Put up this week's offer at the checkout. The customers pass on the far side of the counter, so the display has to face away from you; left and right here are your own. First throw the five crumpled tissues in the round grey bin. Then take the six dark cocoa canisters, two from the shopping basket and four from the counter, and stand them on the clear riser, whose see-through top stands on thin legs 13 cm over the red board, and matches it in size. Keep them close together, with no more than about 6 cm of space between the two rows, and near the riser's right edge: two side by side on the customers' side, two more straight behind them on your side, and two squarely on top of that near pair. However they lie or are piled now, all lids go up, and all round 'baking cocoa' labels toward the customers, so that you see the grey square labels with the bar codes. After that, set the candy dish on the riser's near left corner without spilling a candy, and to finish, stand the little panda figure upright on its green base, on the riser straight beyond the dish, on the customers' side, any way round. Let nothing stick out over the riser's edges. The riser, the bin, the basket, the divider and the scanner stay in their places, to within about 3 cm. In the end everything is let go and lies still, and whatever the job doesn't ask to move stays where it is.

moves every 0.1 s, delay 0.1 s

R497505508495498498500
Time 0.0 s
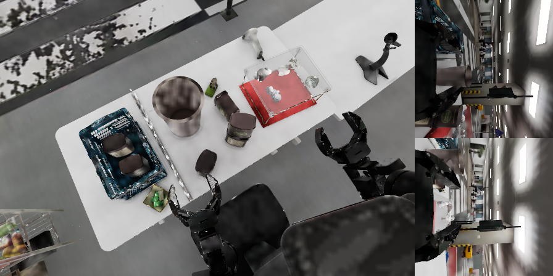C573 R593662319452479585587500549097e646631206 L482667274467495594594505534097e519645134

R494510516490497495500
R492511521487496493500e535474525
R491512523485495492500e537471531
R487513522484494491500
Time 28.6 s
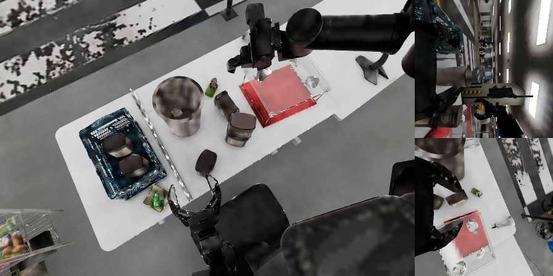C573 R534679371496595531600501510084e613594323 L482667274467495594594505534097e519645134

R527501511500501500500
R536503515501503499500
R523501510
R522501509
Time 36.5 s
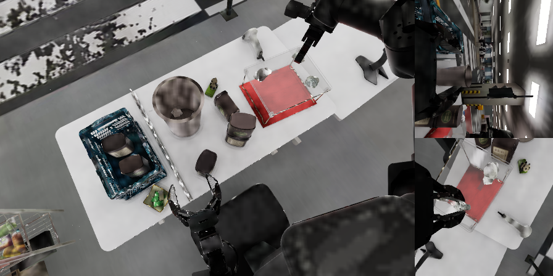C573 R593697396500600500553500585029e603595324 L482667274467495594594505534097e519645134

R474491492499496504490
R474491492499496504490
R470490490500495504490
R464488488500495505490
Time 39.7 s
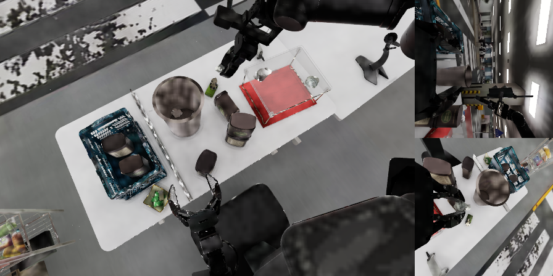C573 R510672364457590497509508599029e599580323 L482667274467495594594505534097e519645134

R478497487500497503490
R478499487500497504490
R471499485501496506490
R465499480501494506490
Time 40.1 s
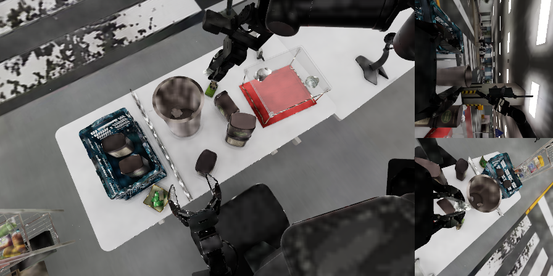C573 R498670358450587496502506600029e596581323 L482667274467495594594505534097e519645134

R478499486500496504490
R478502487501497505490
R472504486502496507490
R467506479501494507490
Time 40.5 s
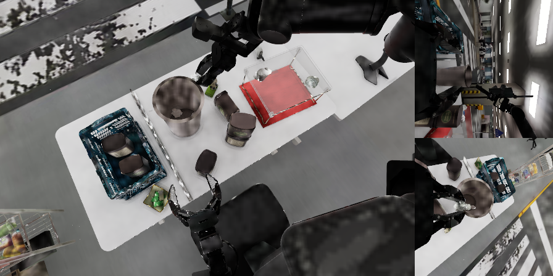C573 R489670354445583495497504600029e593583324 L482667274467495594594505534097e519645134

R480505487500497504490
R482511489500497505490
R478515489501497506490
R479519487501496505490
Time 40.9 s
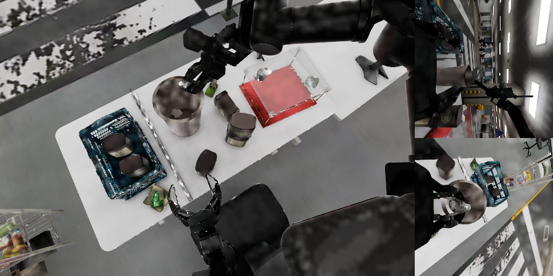C573 R478674348438578493491501600029e589587324 L482667274467495594594505534097e519645134

R482514490501497505490
R490514495500499503540
R496515497499500501540
R498513499500500500540
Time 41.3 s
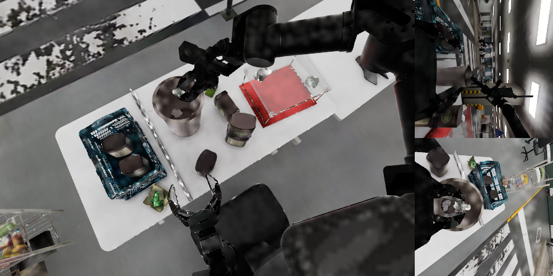C573 R473679345434575492488500599051e587592324 L482667274467495594594505534097e519645134

R498511500500500500525
R498509499500500501512
R499509499500500501505
R499509499
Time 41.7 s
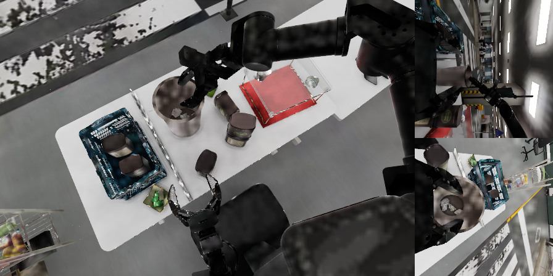C573 R472682345434574492487499599076e586594324 L482667274467495594594505534097e519645134

R499509500
R499507499
R500504499
hold
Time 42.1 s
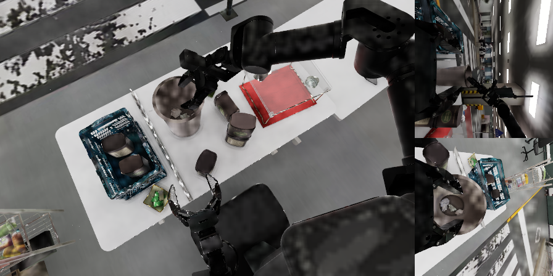C573 R473685345434575492488499599076e585596324 L482667274467495594594505534097e519645134

hold
hold
hold
hold
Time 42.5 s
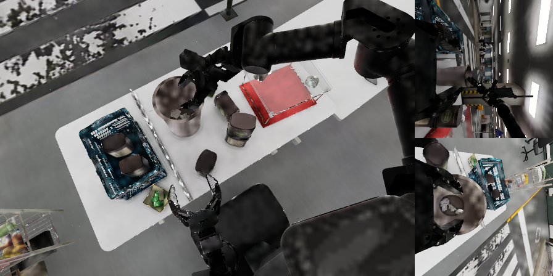C573 R472685345434574492488499599076e585596324 L482667274467495594594505534097e519645134

hold
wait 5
R500491500
R500482500
R512473507501497497500
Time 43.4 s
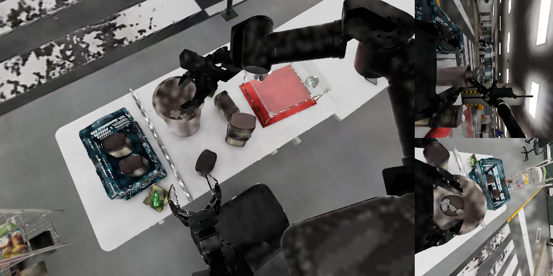C573 R473683345434575492488499599076e586594324 L482667274467495594594505534097e519645134

R526469513503494493500
R532481519504494492500
R532495518504494492500
R535504517503495491500
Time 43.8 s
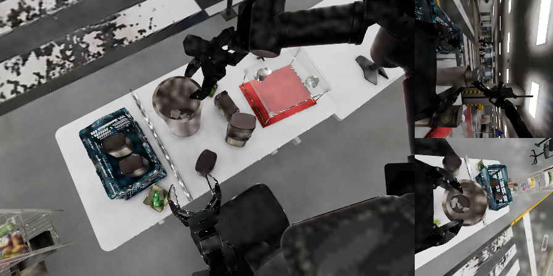C573 R482675349442581490479497598076e589586324 L482667274467495594594505534097e519645134

R521500513502498495500
R521499513502498495500
R529501514502496493500
R534501519503497493500
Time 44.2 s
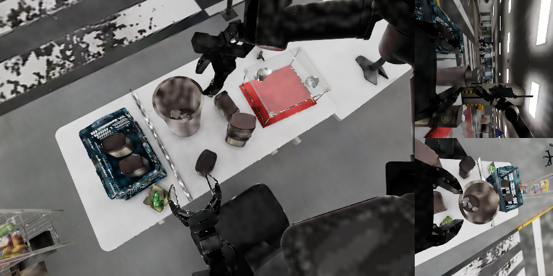C573 R495677355452587489472497596076e591583324 L482667274467495594594505534097e519645134

R522500513502498496500
R522500511501498496500
R529500513502497494500
R535500518503498494500
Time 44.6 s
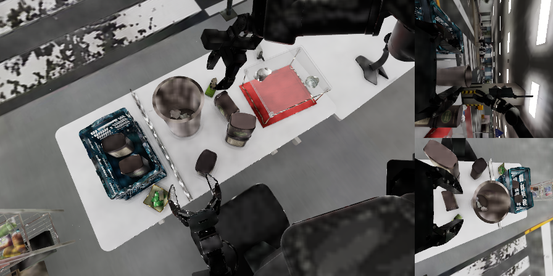C573 R506678360459591490468496595076e594581323 L482667274467495594594505534097e519645134

R522499512502499496500
R522502510501498496500
R528503512502497495500
R535504517502498494500
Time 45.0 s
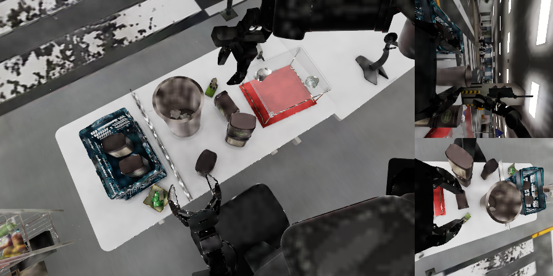C573 R515678364465593491465496594076e597580323 L482667274467495594594505534097e519645134

R523502511501499496500
R522502512502499496500
R528503513502497494500
R534504516502497493500
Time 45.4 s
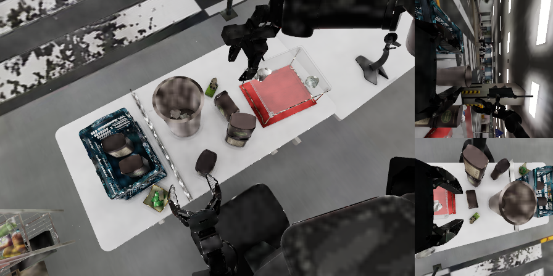C573 R526680369472596493461496592076e600579323 L482667274467495594594505534097e519645134

R523502511502498496500
R523502511502498495500
R529502513502497493500
R534502516503496492500
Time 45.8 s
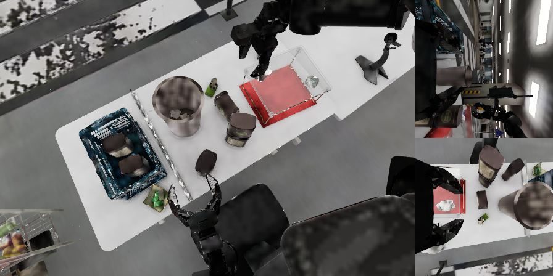C573 R537682374481598494457497590076e601579323 L482667274467495594594505534097e519645134

R522500511502498495500
R522503510502498494500
R526505511503496492500
R527506511503496493500
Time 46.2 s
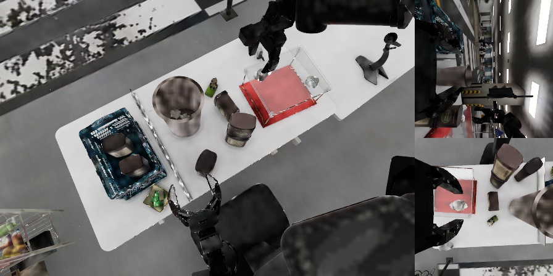C573 R549684380493600498451498587076e602579323 L482667274467495594594505534097e519645134

R521504509502497494500e504504501
R513507506501499496500
R505511502
R504512501
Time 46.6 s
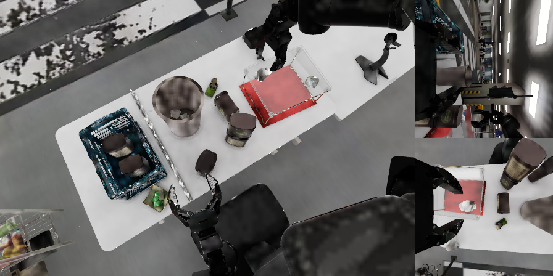C573 R555687382499600500449499586076e602580323 L482667274467495594594505534097e519645134

R503510501500499499500
R502508501
R501507500
R502507501
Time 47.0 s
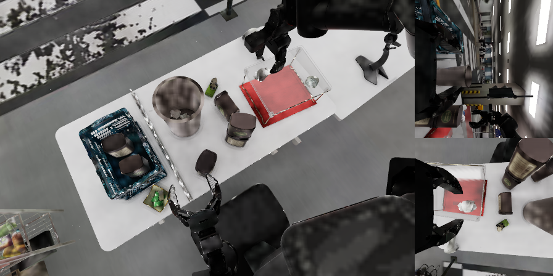C573 R556690383499600500448500585076e601583323 L482667274467495594594505534097e519645134

R502507501
R502505500
R501502500
hold
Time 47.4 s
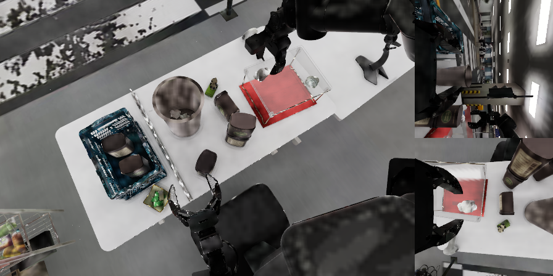C573 R557693383500600500448500585076e601585324 L482667274467495594594505534097e519645134

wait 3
R500512499500500499508
R499523499500500499508
R499530498500500499506
R499529499
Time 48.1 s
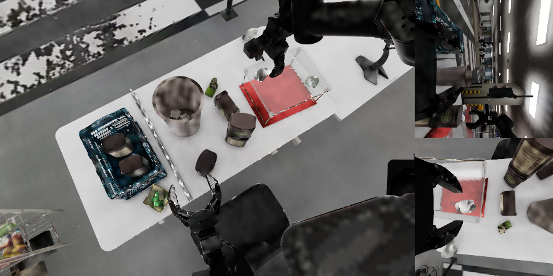C573 R557700383501600501448500585084e599588324 L482667274467495594594505534097e519645134

R500518498
R500511499
R498509501
R499507499500500501460
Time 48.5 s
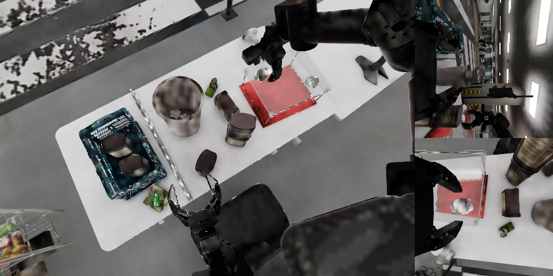C573 R557706383501600501448500586084e597592325 L482667274467495594594505534097e519645134

R499503499500500501460
R499500499499500500460
R499500499499500500460
R499500499500500500460
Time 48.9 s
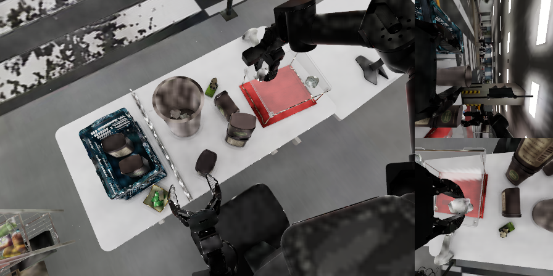C573 R557707383501600500448500585049e596593325 L482667274467495594594505534097e519645134

R499500499500500500460
R499500499500500500460
R499493499
R499487499
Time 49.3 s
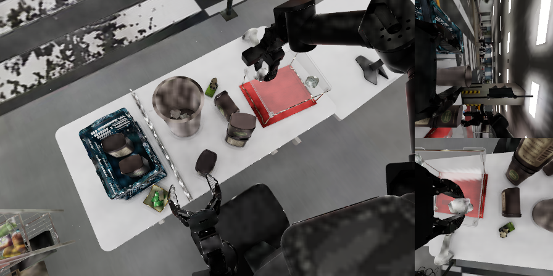C573 R557706383501600500448500585049e597592324 L482667274467495594594505534097e519645134

R499478500
R500474500
R500482500
R500493500
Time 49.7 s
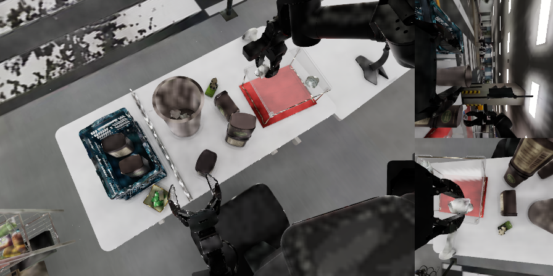C573 R556699383500600501448500585049e598588324 L482667274467495594594505534097e519645134

hold
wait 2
R488492495498500502490
R476485490497500504490
R477486492498500503490
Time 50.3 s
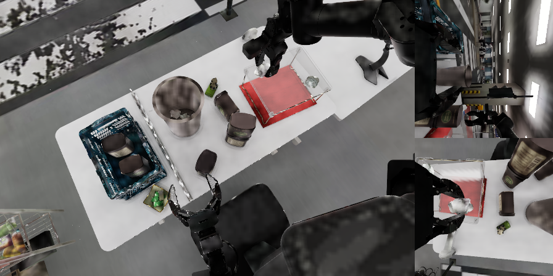C573 R554697382499600499448501586049e599587324 L482667274467495594594505534097e519645134

R476486491498499503490
R472484489497500504490
R467481488497500505490
R479488493499499503490
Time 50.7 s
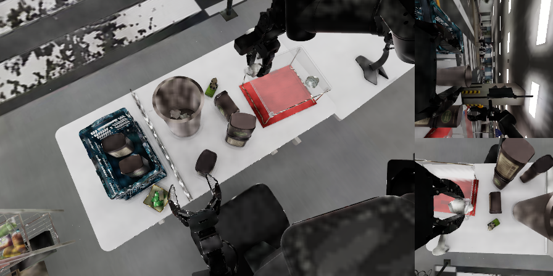C573 R542690377493600495448501586049e596584324 L482667274467495594594505534097e519645134

R479488492498499503490
R474486488497500504490
R467481488498500505490
R479488492499499503490
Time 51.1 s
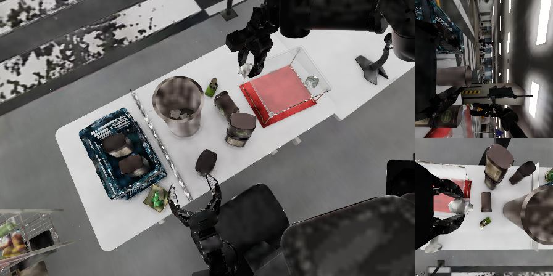C573 R534685374489599492448501585049e594583324 L482667274467495594594505534097e519645134

R478489490498499503490
R473487487497500504490
R466484486497499505490
R479489492498500503490
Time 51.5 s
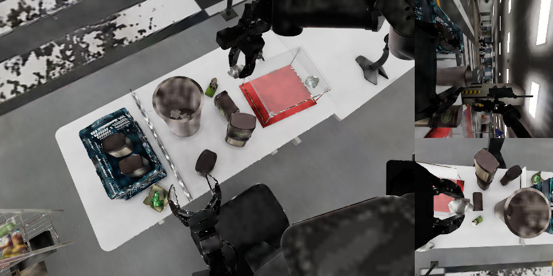C573 R523680368484598488447502585049e591581323 L482667274467495594594505534097e519645134

R479490492498500503490
R474488489498500504490
R466486485498500505490
R479492491498500503490
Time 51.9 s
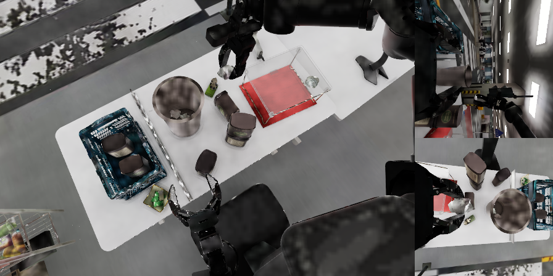C573 R515676365479597485447502585049e587580323 L482667274467495594594505534097e519645134

R478492490498499503490
R473492488498500504490
R466490483497500505490
R479494490498500504490
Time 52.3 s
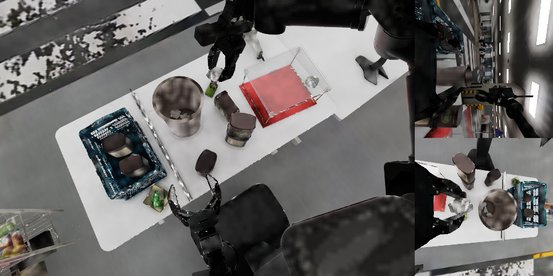C573 R503672359474595482447502585049e583580322 L482667274467495594594505534097e519645134

R479496491499500504490
R472495487498500504490
R466494483497500505490
R479496489498500503490
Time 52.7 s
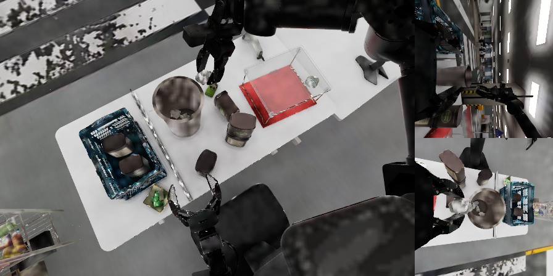C573 R494670355469593480447501585049e579581321 L482667274467495594594505534097e519645134

R480500490498500503490
R471501486497501505490
R465502481496501507490
R479502488498500504490
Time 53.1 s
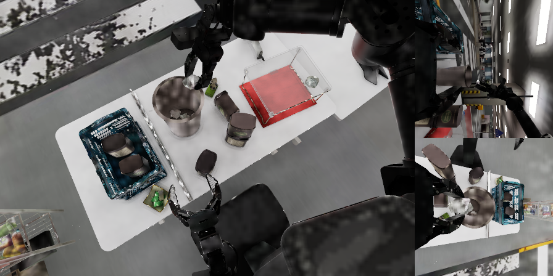C573 R482669349462589476447500585049e574584320 L482667274467495594594505534097e519645134

R484512491498500504490
R482519491497501505490
R483522488496501504490
R486516491497501504490
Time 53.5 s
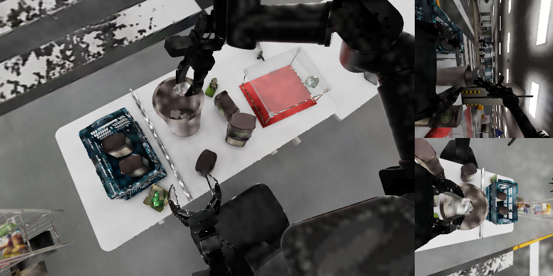C573 R475675346457586474448500585049e571588320 L482667274467495594594505534097e519645134

R491514495499500502528
R497514498499500501528
R498513499500500501525
R499511500500501500511
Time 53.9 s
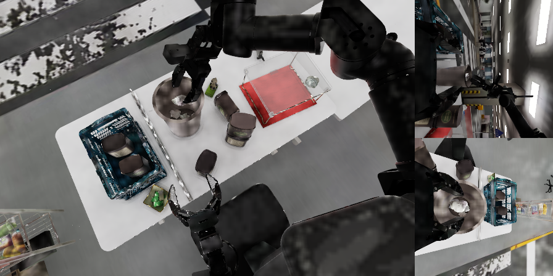C573 R473680344455585472448500585069e569593320 L482667274467495594594505534097e519645134

R499509500
R499508500
R500508500
R499508499
